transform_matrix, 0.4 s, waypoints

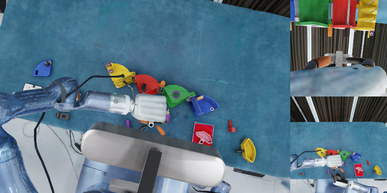R 282 -11 214, 97 19 -12, -20 98 -5, 32, tips 2 99 114, -8 127 135, -13 79 74, -29 85 66, -47 88 59. L 297 -7 231, -36 -7 -93, 18 -98 1, 14, tips -3 104 108, 14 121 132, 23 76 92, 36 81 76, 55 87 71. Camera 216 -5 1103, 18 4 -98, 23 -97 0
right matrix: -0.109 -0.196 0.974 0.282 -0.070 0.979 0.190 -0.011 -0.992 -0.047 -0.120 0.214; gripper: 0.032; thumb: 0.002 0.099 0.114; index: -0.008 0.127 0.135; middle: -0.013 0.079 0.074; ring: -0.029 0.085 0.066; little: -0.047 0.088 0.059
left matrix: 0.915 0.179 -0.361 0.297 0.163 -0.984 -0.074 -0.007 -0.368 0.009 -0.930 0.231; gripper: 0.014; thumb: -0.003 0.104 0.108; index: 0.014 0.121 0.132; middle: 0.023 0.076 0.092; ring: 0.036 0.081 0.076; little: 0.055 0.087 0.071

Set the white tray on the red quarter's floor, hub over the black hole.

right matrix: -0.118 -0.197 0.973 0.309 -0.070 0.979 0.190 -0.005 -0.991 -0.046 -0.129 0.212; gripper: 0.030
left matrix: 0.916 0.179 -0.360 0.297 0.163 -0.984 -0.074 -0.007 -0.367 0.009 -0.930 0.232; gripper: 0.000; index: 0.014 0.120 0.132
